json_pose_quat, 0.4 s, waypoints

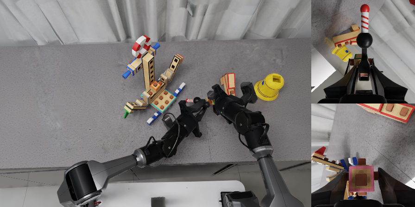R 356 -219 138, 65 21 -73, -60 -43 -67, 53. L 325 -175 148, 74 -64 -22, 58 43 70, 20. Camera -6 -8 888, 42 1 -91, -2 -100 -2
{"right": {"position": [0.356, -0.219, 0.138], "rotation": [0.272, -0.809, 0.457, -0.250], "gripper": 0.053}, "left": {"position": [0.325, -0.175, 0.148], "rotation": [0.626, 0.534, 0.568, 0.024], "gripper": 0.020}}

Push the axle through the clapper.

{"right": {"gripper": 0.013}, "left": {"position": [0.328, -0.182, 0.139], "rotation": [0.616, 0.542, 0.571, 0.023], "gripper": 0.000}}
